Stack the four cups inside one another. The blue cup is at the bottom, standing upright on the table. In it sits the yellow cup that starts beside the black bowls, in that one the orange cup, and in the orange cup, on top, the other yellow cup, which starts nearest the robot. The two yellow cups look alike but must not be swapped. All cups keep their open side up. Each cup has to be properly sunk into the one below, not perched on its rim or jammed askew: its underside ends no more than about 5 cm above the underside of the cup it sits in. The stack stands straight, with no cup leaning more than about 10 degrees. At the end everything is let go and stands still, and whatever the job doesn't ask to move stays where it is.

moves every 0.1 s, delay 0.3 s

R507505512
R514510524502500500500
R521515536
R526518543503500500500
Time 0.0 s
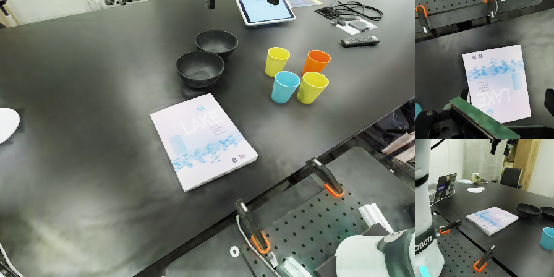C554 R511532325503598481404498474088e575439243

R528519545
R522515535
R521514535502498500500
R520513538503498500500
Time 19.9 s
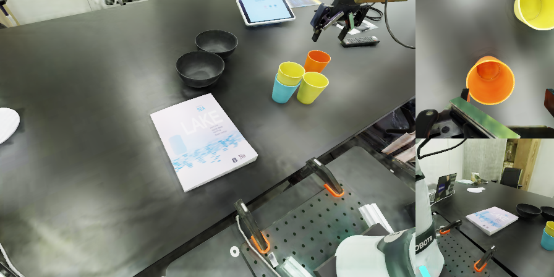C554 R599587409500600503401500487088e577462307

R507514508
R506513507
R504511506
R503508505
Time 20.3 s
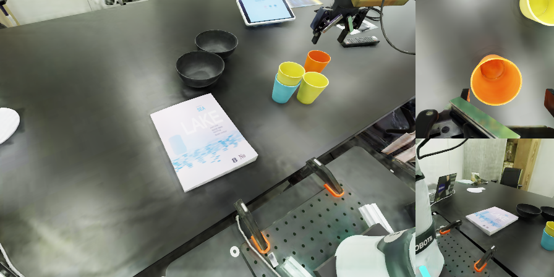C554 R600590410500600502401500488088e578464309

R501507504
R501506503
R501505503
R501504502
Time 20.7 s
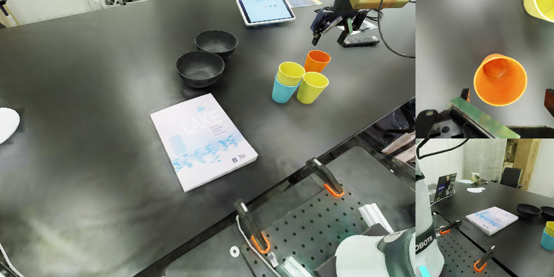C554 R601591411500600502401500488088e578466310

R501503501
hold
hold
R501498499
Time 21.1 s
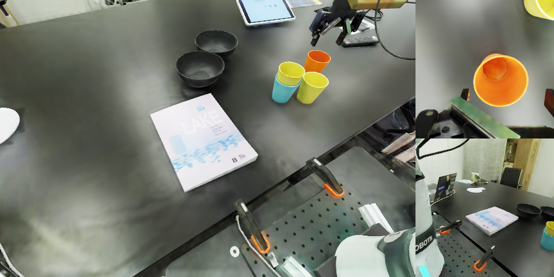C554 R601593412500600500401500487088e578467312

R501498499
R501498498
R500499498
R500499498
R500499498
R500499498
R499499498
R499499498
R499499498
R499499498
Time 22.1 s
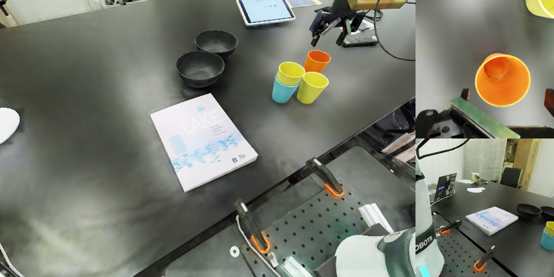C554 R602593412500600500401500488088e578467312

R499499498
R499499498
R499499498
R499499498
R499499498
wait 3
R500511500
R500519501
R500525501
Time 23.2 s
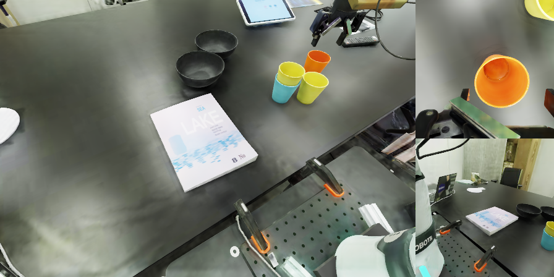C554 R601593412499600500401499488088e578467312

R501524504
R501524507
R501522509
R501520509
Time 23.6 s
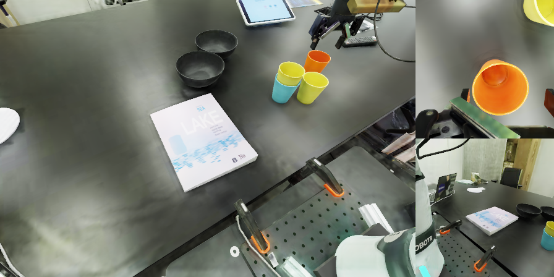C554 R601596409499600498401499488088e578468312

R501519510
R501518510
R500518510
R500518510
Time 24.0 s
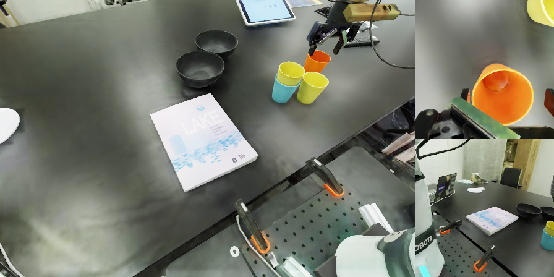C554 R601600409499600498401499488088e578470314

R500515511
R500512511
R500509511
R500508511
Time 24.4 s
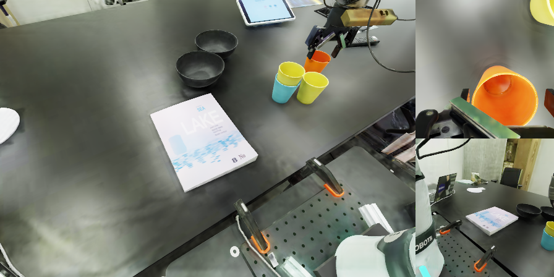C554 R601603409500600498401499488088e578471315

R500507511
R500507510
R500506508
R501504506
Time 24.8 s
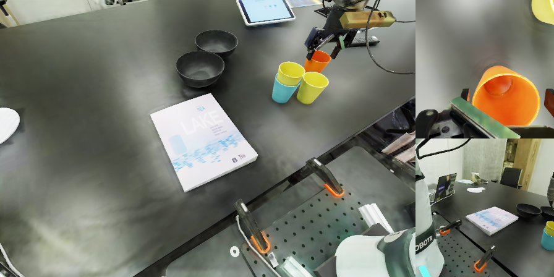C554 R601604410500600499401500487088e578472315

R502501504
R502499502
R501498500
R500498499
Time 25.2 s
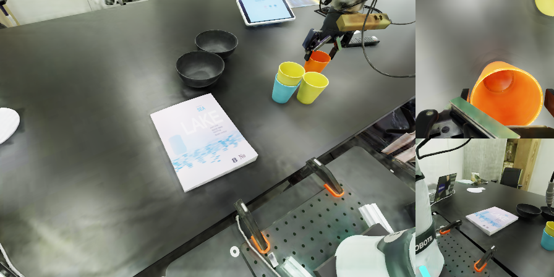C554 R601606412500600500401500487088e578473316

R499499498
R499499498
R499499497
R499499497
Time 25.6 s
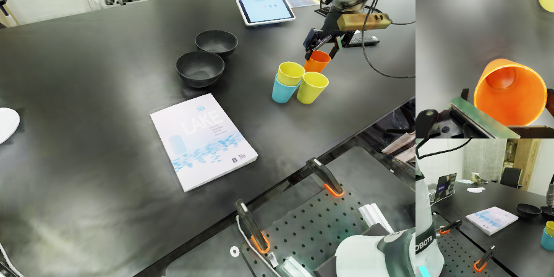C554 R601606412499600500401500488088e579474317

R500499497
R500499497
R500499497
R500499497
R500499497
R500499497
R500499498
R500499498
hold
R500499499500500499460
R500499499500500499460
R500499499500500499460
R500499499500500499460
R500499499500500499460
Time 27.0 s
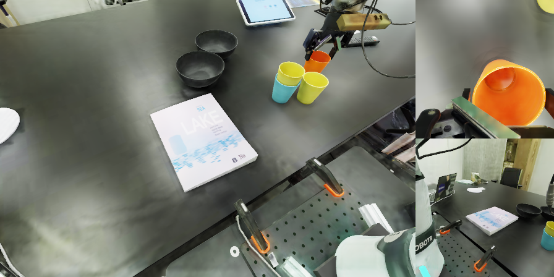C554 R601606412499600500401499488079e579474317

R500499499500500499460
hold
hold
hold
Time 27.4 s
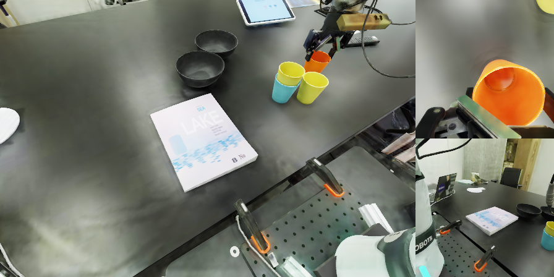C554 R601606412499600500401499488079e579473317

R502500500
R501487500
R500474499
R492456493500503500490
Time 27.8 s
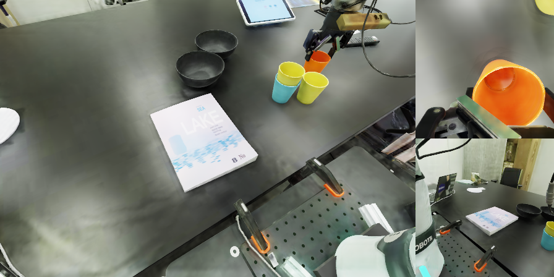C554 R601605411500600500401500487079e578473316

R484443485500505501490
R473438474499509501490
R465439465499513501490
R458446457499516500490
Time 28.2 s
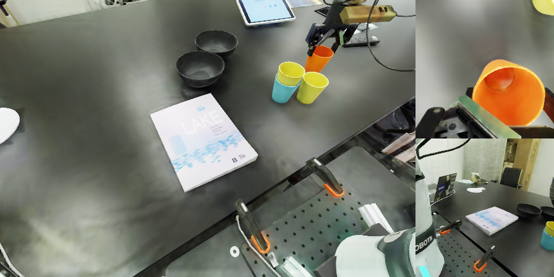C554 R600594411500600501401500490079e577466311

R454453453499518500490
R457463453500518500490
R461471457500517501490
R466476460500515501490
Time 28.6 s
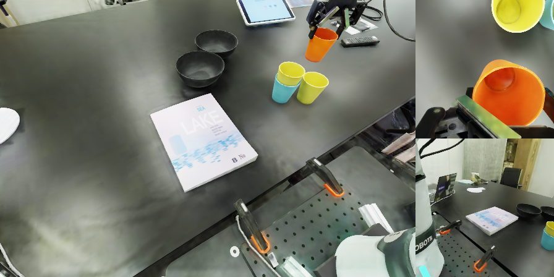C554 R589580403501600500400500503079e574457300

R469481464500514500490
R472485469500512500490
R475488474500511500490
R479490479501509500490
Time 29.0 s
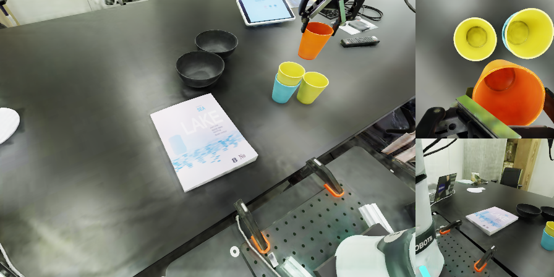C554 R577572391500600500402500519079e571449288

R485492485501507500490
R488495490501506500490
R491499494501505500490
R492501497502505500490
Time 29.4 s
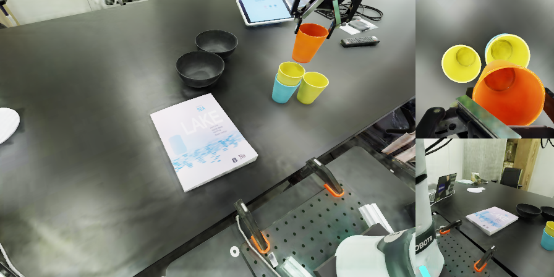C554 R570570383500600499404501528079e571445281

R492502499502504500490
R492502500502504500490
R492501501503504500490
R492501502503504500490
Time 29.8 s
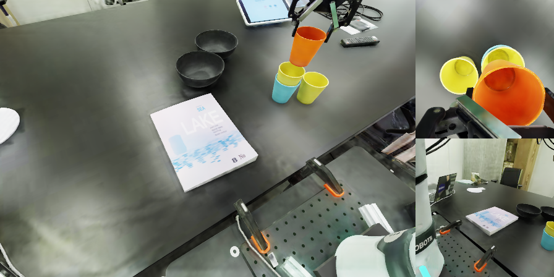C554 R568571380500600498405501532079e571444279

R493499504503503500490
R495498505503502500490
R496497507
R497496508
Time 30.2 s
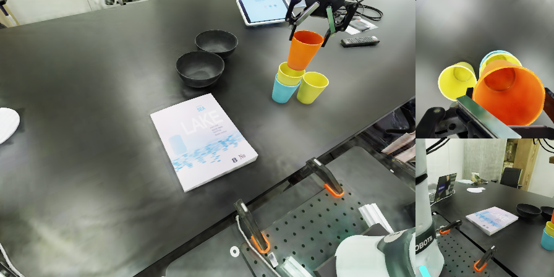C554 R566572378500600498407501536079e571444278

R497496508
R497496508
R498497507
R499498505
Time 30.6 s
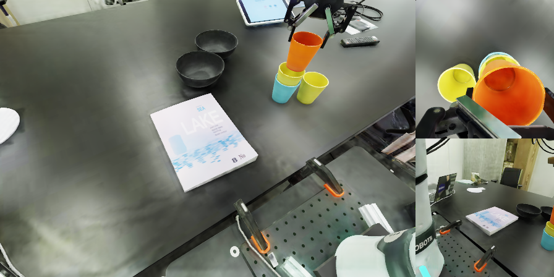C554 R565572378500600499407501537079e571444278

R501499503
R502500502
R502500502
R502500501
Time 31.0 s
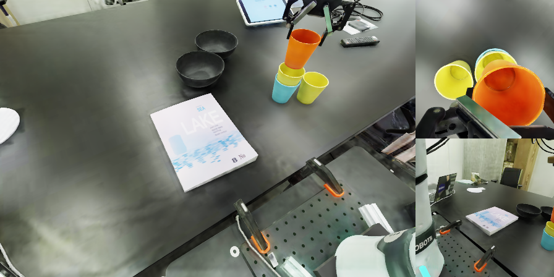C554 R564571379500600501407500537079e571444278

hold
hold
hold
hold
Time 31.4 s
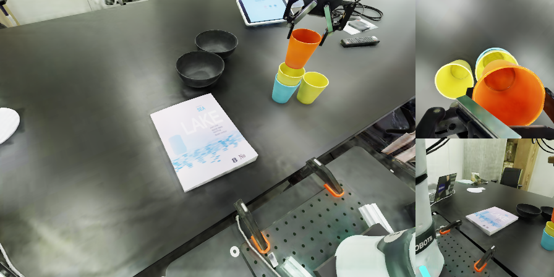C554 R565571380500600501407500537079e571444278

R500509501
R500518502
R501527502
R500533501
R500534499
R499526499
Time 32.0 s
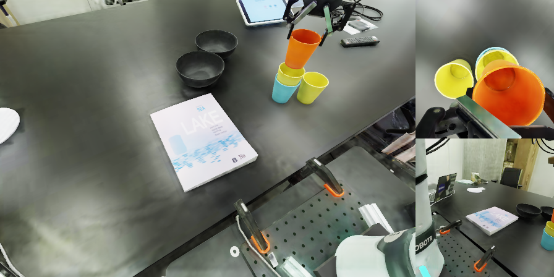C554 R565574380501600501407500537079e570445280

R499521499
R498517499
R498516499
R498516498
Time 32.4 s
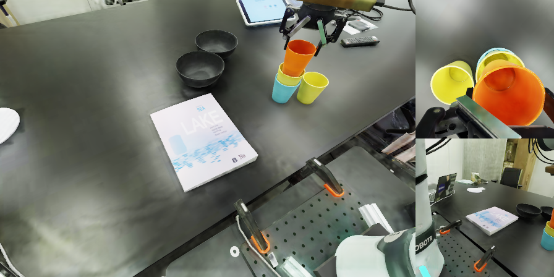C554 R566581380502600501407502537079e569446284

R498514498
R498515498
R498515498
R498514498
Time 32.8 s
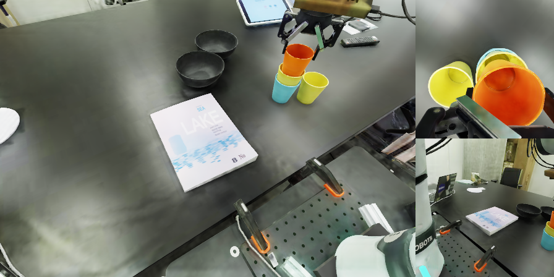C554 R566584380502600501407502537079e569447286

R498512498
R498509498
R498507498
R499506498
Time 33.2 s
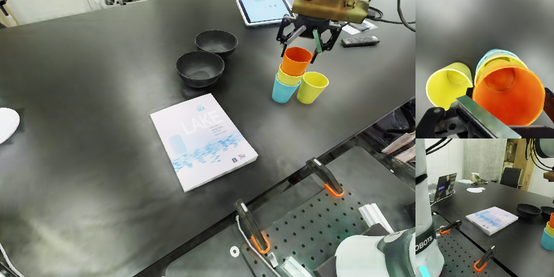C554 R566586380502600501407502537079e568448287

R499505498
R500504499
R500502499
hold
